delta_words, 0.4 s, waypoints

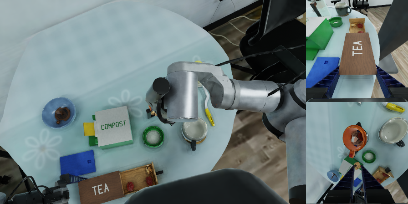R 11 688 248, -14 96 24, 64 27 -72, 23. L -235 846 -6, 79 57 21, 26 0 -97, 92. Camera 867, 0 92 38, 100 0 0

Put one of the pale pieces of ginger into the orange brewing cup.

R right 39 up 21 away 87 cw 15 close 13 L right 0 tipaway 0 close 13
